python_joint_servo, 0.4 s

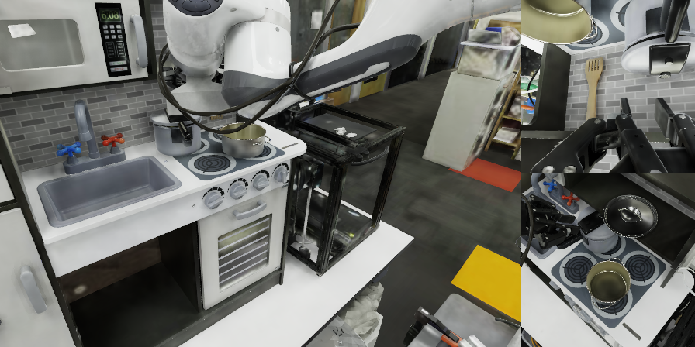R joints 4 9 19 -100 -62 132 81, 720 163 183, 72 -39 -57, 46 89 -2, 30. Camera 87 522 377, 65 -58 -49, -65 -76 4
arm.servo_j([0.064, 0.152, 0.337, -1.750, -1.077, 2.300, 1.417])
arm.gripper.move(0.030)

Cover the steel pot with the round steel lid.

arm.servo_j([0.077, 0.256, 0.320, -1.483, -1.081, 2.058, 1.392])
